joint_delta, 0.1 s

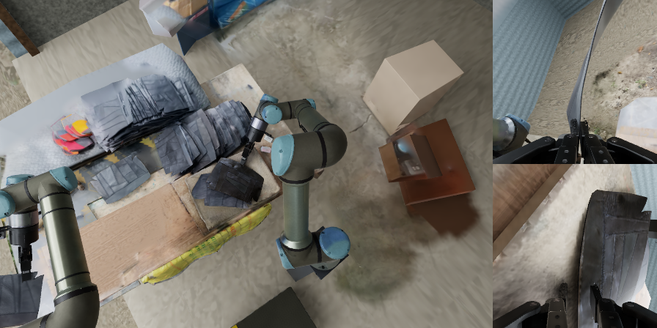R joints 62 -57 94 -85 -61 -70, 530 -368 53, -30 71 -64, -38 52 76, 28. L joints 76 -56 53 -33 -68 68, 524 502 318, -64 55 -54, 72 19 -66, 5. Camera 18 6 1372, 34 -26 -91, -61 -79 0

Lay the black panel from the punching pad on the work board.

R502496506496502502501 L500500500500500500495
